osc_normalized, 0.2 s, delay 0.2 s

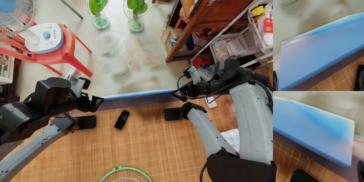R 125 -267 454, 16 46 -87, 38 -84 -38, 98. L 121 175 460, 29 -41 -87, -35 -89 30, 98. Camera 42 -13 920, 20 -6 -98, -9 -100 4

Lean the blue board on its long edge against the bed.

[-0.005, -0.001, 0.023, -0.001, 0.007, -0.007, -1.00, 0.006, -0.009, 0.026, 0.006, 0.007, -0.001, -1.00]
